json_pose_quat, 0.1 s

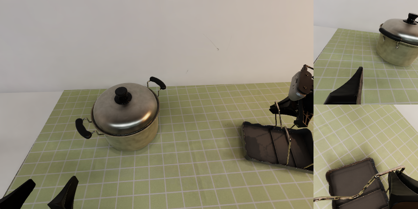R 378 -317 122, 42 39 -82, 81 -56 15, 3. L 175 288 144, 94 -5 -35, 0 -99 13, 100. Camera 93 41 489, 66 2 -75, -1 -100 -4
{"right": {"position": [0.378, -0.317, 0.122], "rotation": [0.071, -0.834, -0.461, -0.293], "gripper": 0.003}, "left": {"position": [0.175, 0.288, 0.144], "rotation": [0.056, 0.821, 0.037, 0.567], "gripper": 0.100}}

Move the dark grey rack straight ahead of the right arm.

{"right": {"position": [0.375, -0.313, 0.109], "rotation": [0.085, -0.835, -0.462, -0.287], "gripper": 0.000}}
